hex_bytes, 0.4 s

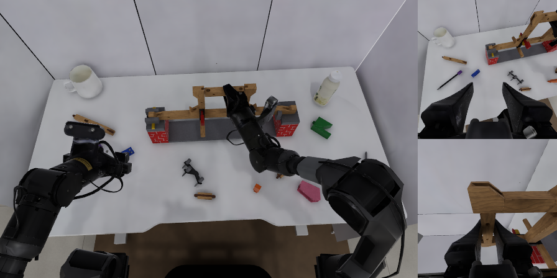R 43 607 446, -40 -1 92, -1 100 1, 20. L -240 585 248, 11 80 59, 99 -1 -17, 59. Camera 834, -2 90 44, 100 2 0

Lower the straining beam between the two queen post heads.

8007A780086280180AADB7F089F88377F79666F84E
